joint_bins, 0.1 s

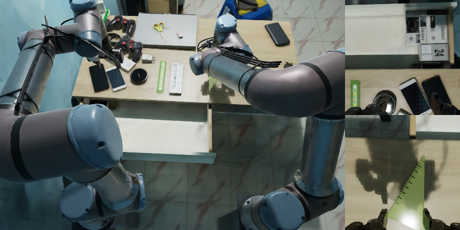R joints -64 -120 -96 -54 90 27, 625 -154 43, 0 0 -100, 1 100 0, 57. L joints -76 -94 -104 -73 90 16, 520 300 213, 0 0 -100, 3 100 0, 72. Camera -84 -6 997, 45 4 -89, 5 -100 -2

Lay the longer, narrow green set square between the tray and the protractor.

128 127 128 129 128 128 50 128 128 128 128 128 128 211
